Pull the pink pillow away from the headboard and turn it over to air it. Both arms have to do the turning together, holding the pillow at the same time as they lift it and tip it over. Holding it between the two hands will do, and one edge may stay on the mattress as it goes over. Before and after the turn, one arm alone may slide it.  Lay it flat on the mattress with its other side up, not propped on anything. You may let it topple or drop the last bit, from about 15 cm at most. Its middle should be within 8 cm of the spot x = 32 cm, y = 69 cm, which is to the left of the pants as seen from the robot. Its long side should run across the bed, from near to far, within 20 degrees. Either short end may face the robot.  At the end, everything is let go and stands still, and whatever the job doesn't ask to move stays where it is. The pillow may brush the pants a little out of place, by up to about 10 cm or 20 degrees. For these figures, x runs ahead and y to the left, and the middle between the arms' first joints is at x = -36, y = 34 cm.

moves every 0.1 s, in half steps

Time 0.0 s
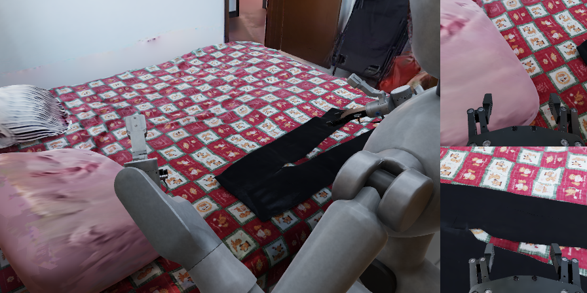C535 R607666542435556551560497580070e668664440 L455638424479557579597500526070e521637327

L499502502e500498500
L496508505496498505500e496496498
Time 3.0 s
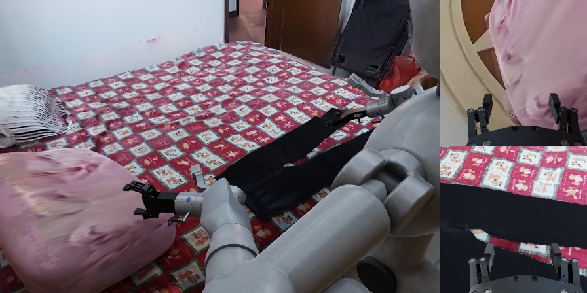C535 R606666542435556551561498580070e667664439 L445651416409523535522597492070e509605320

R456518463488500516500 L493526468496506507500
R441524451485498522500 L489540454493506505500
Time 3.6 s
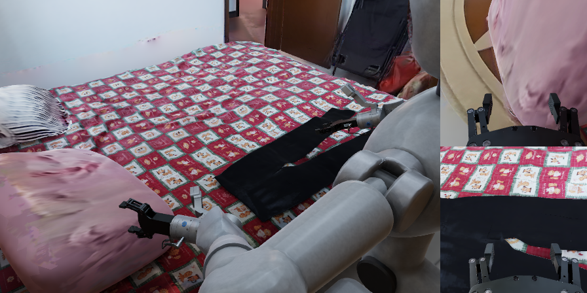C535 R594670532426550545559517579070e661665431 L443658407410519539515598488070e510598318

R463520466489500513500 L493528468494502504500
R462518468489500513500e500498473 L494528471496502505500
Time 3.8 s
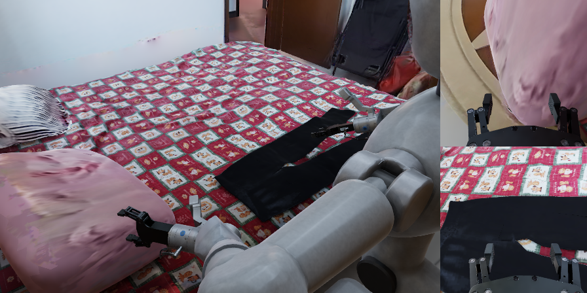C535 R590672528423548542558523578070e657665427 L443661404410519539514598486070e510597318

R454522462487500518500e502498470 L492530467496506507500
R447532449485498517500 L489542454493506505500
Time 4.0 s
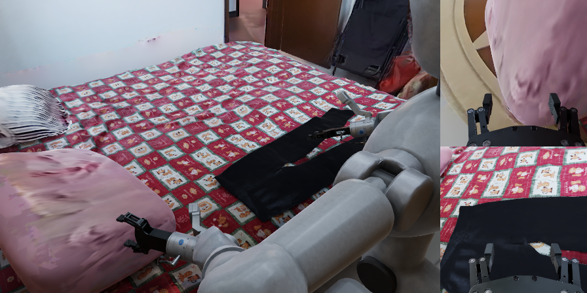C535 R584674524419543540555532577070e657665424 L442664400411516542510598485070e510597318

R466522465488498510500 L493528470494502504500
R463518466488500512500 L492526471496504505500
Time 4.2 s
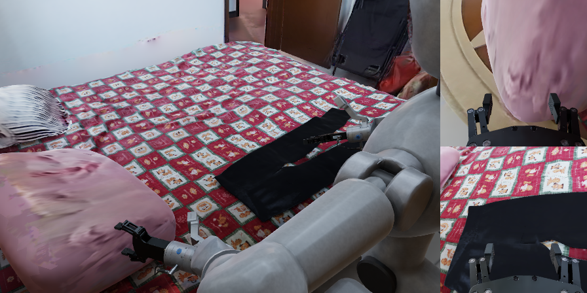C535 R581675521418542539554536576070e656665421 L441666398411516542509598483070e510596318

R452520461487500518500e502496474 L488532470496506507500
R442526449483498521500e506494470 L484544459492504507500
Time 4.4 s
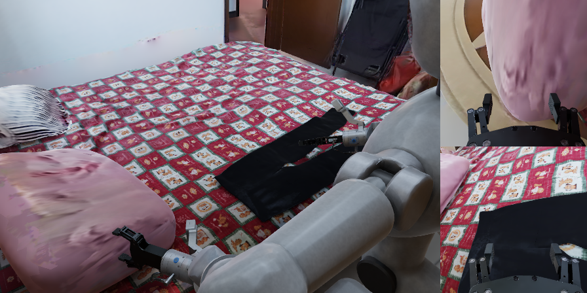C535 R575677517415537537551545574070e655664418 L439670394411513544505598481070e510598318

R469526467489498508500 L493532474496502503500
R465520467489500513500 L491532478496504503500
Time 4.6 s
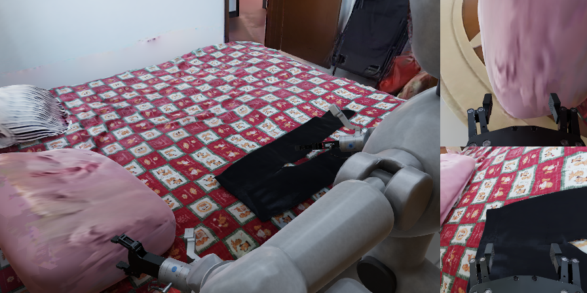C535 R572679514413535535549549572070e655664416 L438672392412513545504598480070e510599318

R452520461487500518500e509496482 L485536475496506507500
R448530452485498517500 L482544469495504506500
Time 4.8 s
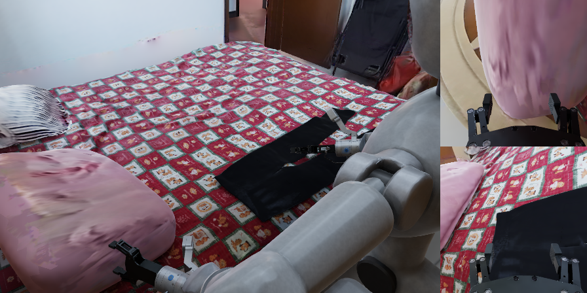C535 R566680510411530534545556570070e655663414 L437676390412511547500598479070e511602318

R468524466491498509500 L488532479
R472518471491500509500e515500496 L490526484496504503500
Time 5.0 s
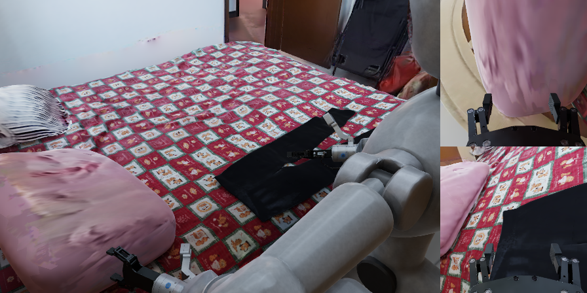C535 R563682507410527533543559568070e656663413 L435678388413510548499598478070e511604317

R472514475490500511500e518500500 L489526486496504503500
R476520472492498507500 L490526484496502503500
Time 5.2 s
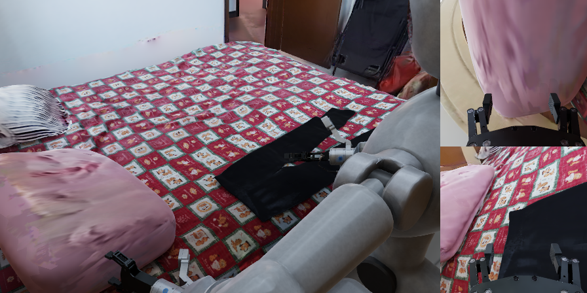C535 R560683504409525532540563566070e657663413 L434680386413509549498597477070e512606317

R479514479495498506500 L493520488
R482510482495500506500e519502507 L494516490499502502500
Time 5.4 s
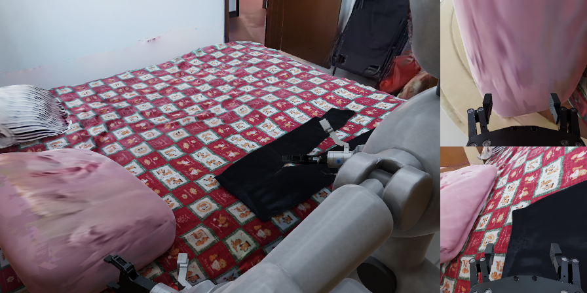C535 R558684503408523531538565565070e658663413 L434682385413509549497597476070e512608317

R485508486496500505500e527504513 L495512493
R491514487497498501500 L495512496
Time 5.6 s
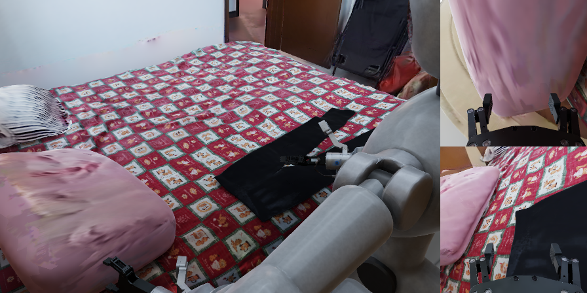C535 R557684502408522531538566565070e660663414 L433683385414509549496597476070e512608317

R490508488 L496510498499502502500
R490506488496498503500e522502513 L497508496
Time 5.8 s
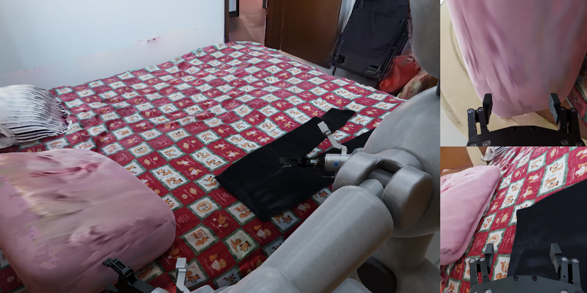C535 R556685501407521530537568564070e661663415 L433684384414509550496597476070e512610317

R490506488496500505500e529502519 L495508496
R494512490 L497508496499502502500
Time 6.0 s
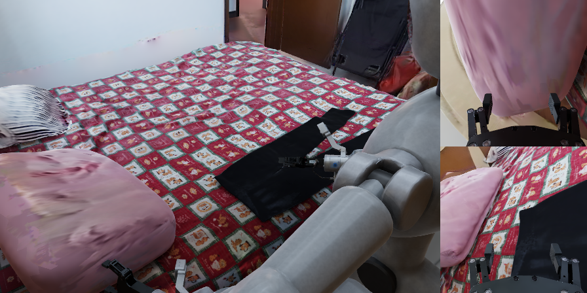C535 R555685500407520530536569563070e663664416 L432685384414508550495597476070e512610318

R495508491 L498506499
R499504497e510500507
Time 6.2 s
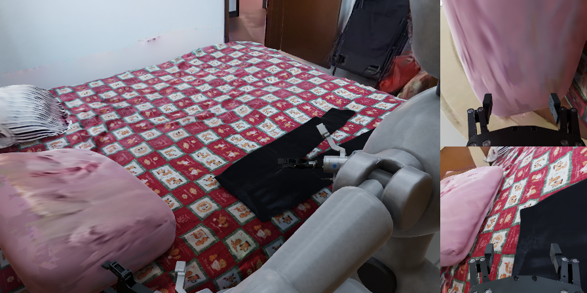C535 R555685500407520530536569563070e664664417 L432685384414508551495597475070e513611318

R501504498e510500507
R501504498
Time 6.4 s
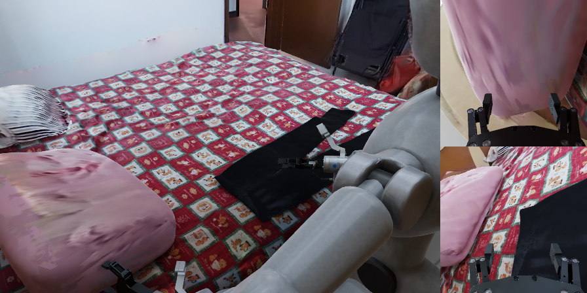C535 R555685500407521530536569563070e665664417 L432685384414508551495597475070e513611318

R501504498
hold
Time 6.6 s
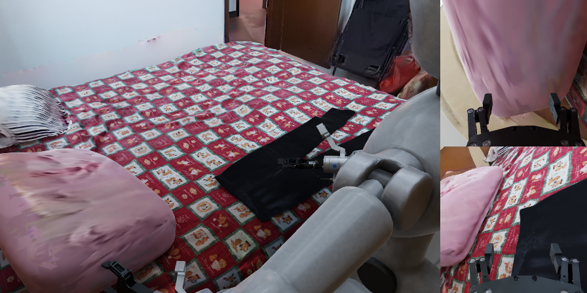C535 R555686500407521530536569563070e665664417 L432685384414508551494597475070e513611318

hold
hold
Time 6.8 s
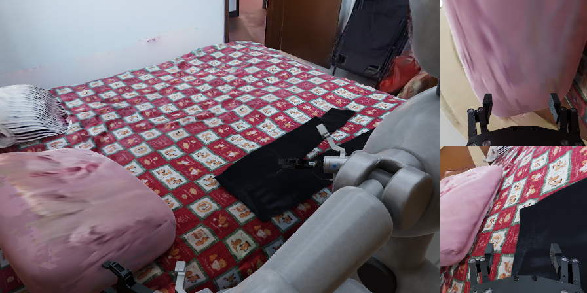C535 R555686499407521530536569563070e665664417 L432685384414508551494597475070e513611318

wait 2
L474502512
L455504520500498500500
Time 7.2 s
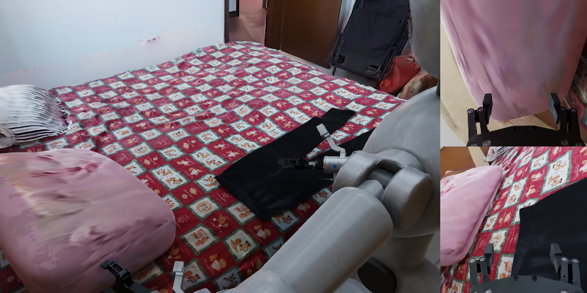C535 R555686499407521530536569563070e665664417 L429686385414509551495597474070e513612318

L460496518
L467496517
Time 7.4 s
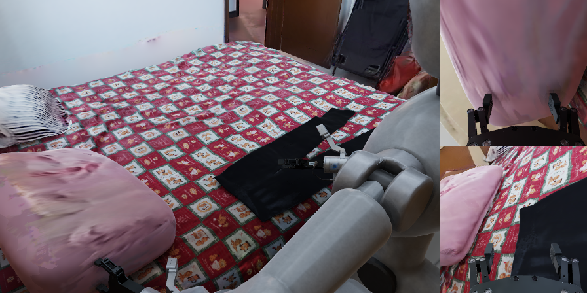C535 R555686499407521530536569563070e665664417 L426686387414509550495597475070e513615319

L469500518
L470496516
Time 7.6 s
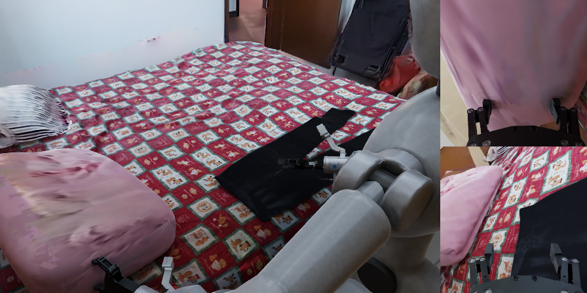C535 R555686499407521530536569563070e665664417 L424687388414509550495597475070e513617320

L475496515
L480496510
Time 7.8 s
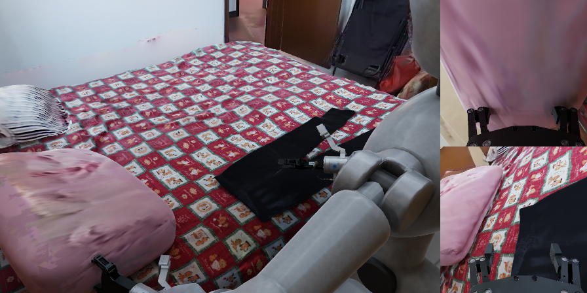C535 R555686499407521530536569563070e665664417 L421687390414509550495597475070e513618321

L485498508
L485498508
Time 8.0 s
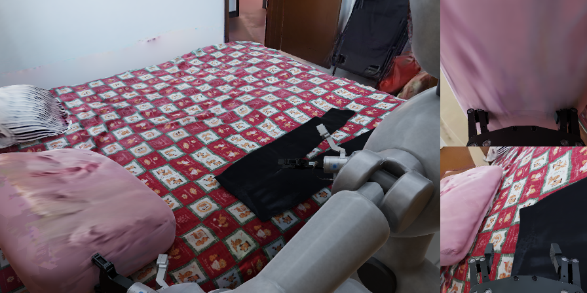C535 R555686499407521530536569563070e665664417 L419687390414508550495597475070e513619322

L487498509
L488496507
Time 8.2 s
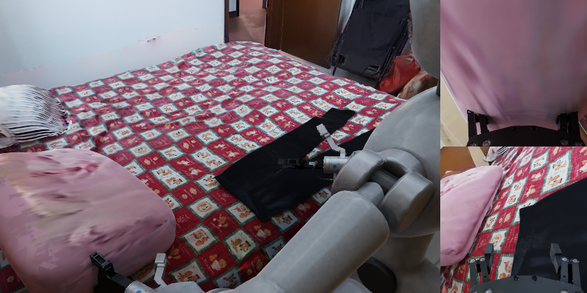C535 R555686499407521530536569563070e665664417 L418687391414508550495597475070e513620322

L488498507
L489498504
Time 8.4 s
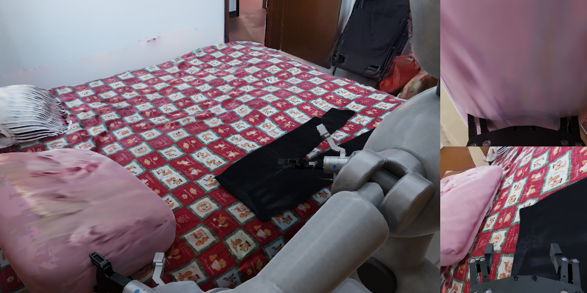C535 R555686499407521530536569563070e665664417 L417687392414508550495597475070e513621323

L495498502502500501460
L497498501502500501460
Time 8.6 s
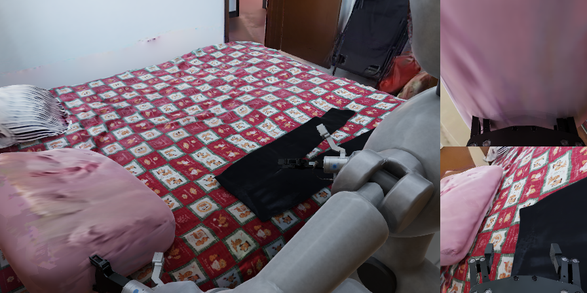C535 R555686499407521530536569563070e665664417 L417687392414508550495597475050e513621323

L499498502500500500460
L499496502500500500460
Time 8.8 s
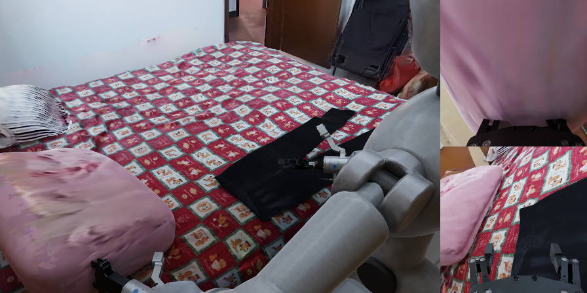C535 R555686499407521530536569563070e665664417 L417687392414508550494597476027e513621323

L500500500500498500471
L501502498500498500475
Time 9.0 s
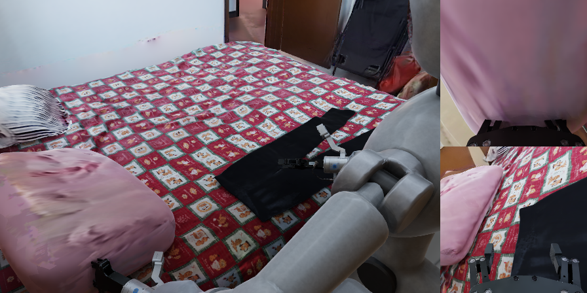C535 R555686499407521530536569563070e665664417 L417686392414507550494597476024e512621323

L501502498500500500476
L501500498500500500477
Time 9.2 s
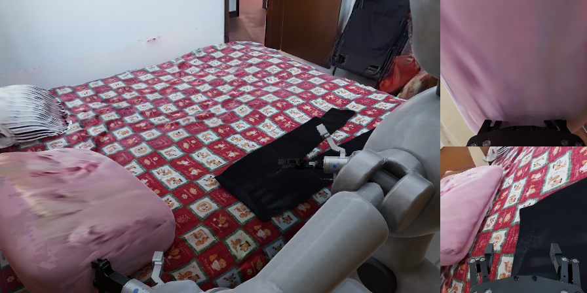C535 R555686499407521530536569563070e665664417 L417686392414507550494597476023e513621323

L501500498500500500477
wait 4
R483504489488500505500 L515500510
R466510479475502510500 L530500521
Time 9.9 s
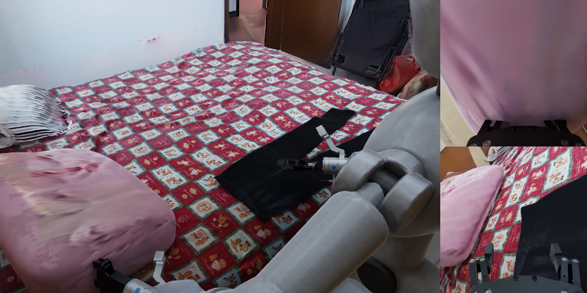C535 R553687498407521529535573559070e663664416 L418686393413507549494597475023e513621323

R460508478472504511500 L549502537
R462504482475504510500e491502509 L561502548499502497490
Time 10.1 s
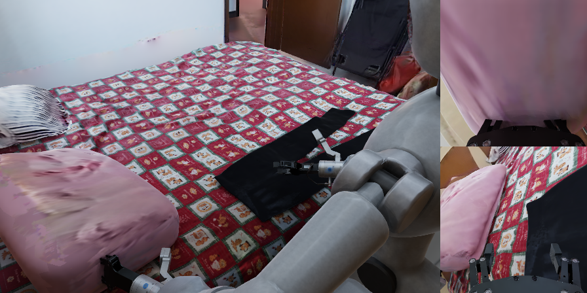C535 R550688496406520529533578553070e660663415 L421686395413507549494597475023e513621323

R471502486481502506500e510504520 L557502543
R472506484485500504500 L555502542
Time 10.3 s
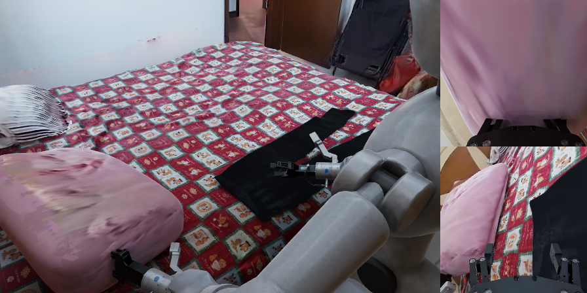C535 R547689494406520528531584545070e661664417 L428686399413508549495597474023e513621322

R468504484480502508500 L559502544499504497490
R469502485480502508500e493502510 L557504543
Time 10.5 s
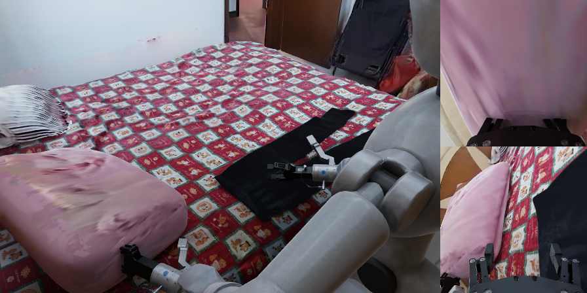C535 R544690492406519528529588538070e659664416 L433686403413509549495596474023e513621322

R471504486481502506500e499504515 L557504543
R470506483481500506500 L562504546502502496490
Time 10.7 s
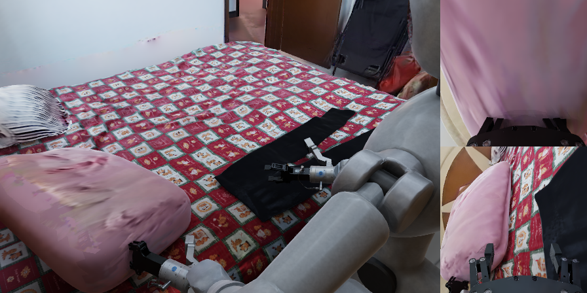C535 R541691491406520527528591531070e659664418 L438686407413509549495596474023e513622323

R472504484483500507500 L557502543
R469502485482502509500 L558502542
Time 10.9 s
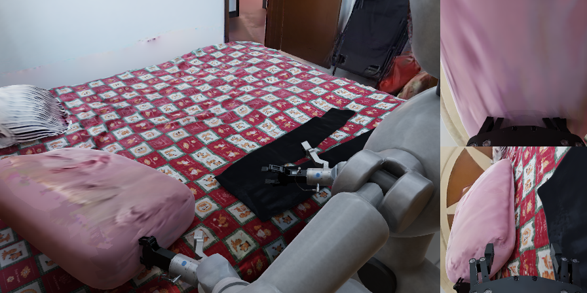C535 R538692489405519526525593525070e657664417 L443687410414510550496597474023e514623323

R467504486479504507500e495502515 L561500543499502497490
R470502488481502506500e504504524 L557500543
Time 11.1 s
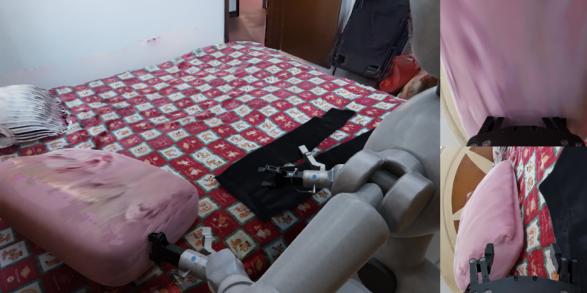C535 R535692487405518526523596517070e656664418 L449687414414511549497596473022e514625324

R472504484486500506500 L557498543
R469504485480502508500 L563498544501504498490
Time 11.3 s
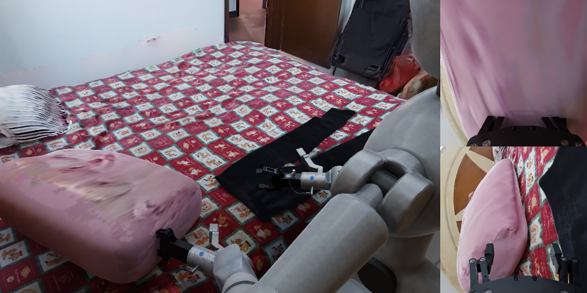C535 R533693486405518525521597511070e656664419 L454687417414511550497596473022e515627325

R469502485480502508500e491502513 L556498541
R470502488480502508500e497504521 L558498535502502496490
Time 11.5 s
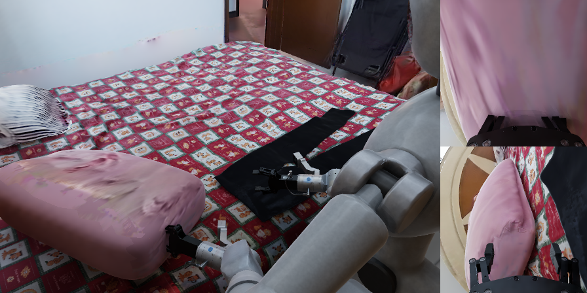C535 R530694484405517525518598503070e654664420 L459687420414512550498596473022e515629326

R469508482481502506500 L567498535500502496490
R471504486484502505500 L561500534
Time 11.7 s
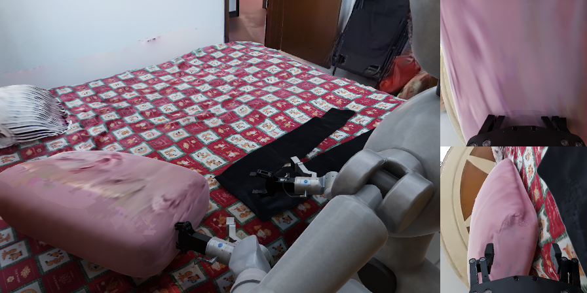C535 R528695482405517525516599496070e653664421 L466687423415513550499596472022e516631327

R471500486483502507500e490502515 L557500524
R472500489483502507500e497504525 L558498513500502496490
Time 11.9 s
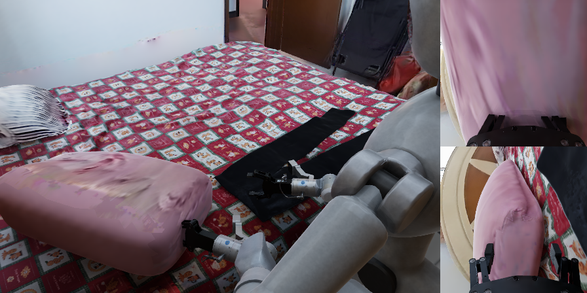C535 R525695481404516525513598489070e652664421 L471687424415514550499596472022e517632327

R476504486488500505500 L557500510500504496490
R480500490491500505500 L546500507
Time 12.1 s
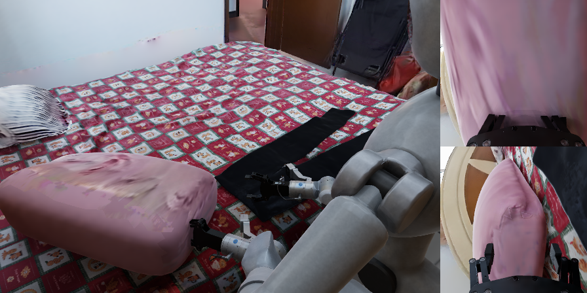C535 R523697479404516524512598485070e651664423 L475687425415515551500596472022e517633327

R481498493488500505500 L537500502499502497490
R480496495488500505500e500502527 L530500502
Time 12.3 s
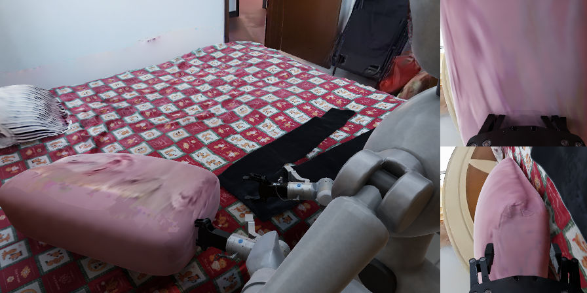C535 R521697478404515524510597480070e651664423 L478686425416516551500596471022e519634326

R484498497492502503500e507504535 L525500499
R487500494497500501500 L521502497
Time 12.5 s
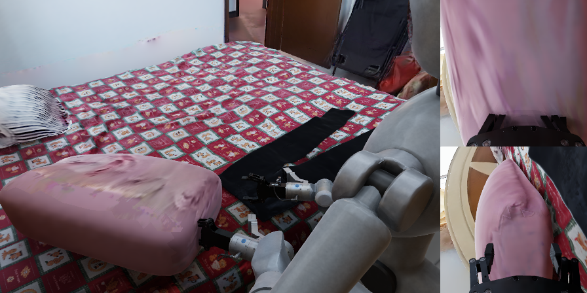C535 R520697478404515524510597478070e651665426 L480686425416516552500596471022e521636325

R487498494496500503500 L518502495499500497490
R490496497496500505500e504502524 L515502496
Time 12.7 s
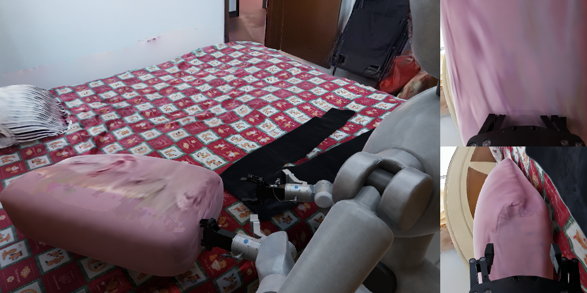C535 R519697477404515524509597475070e651665427 L482686424416516552501596471022e524637323

R487494498496500505500e507502532 L517502497
R489498499497498501500 L516502499
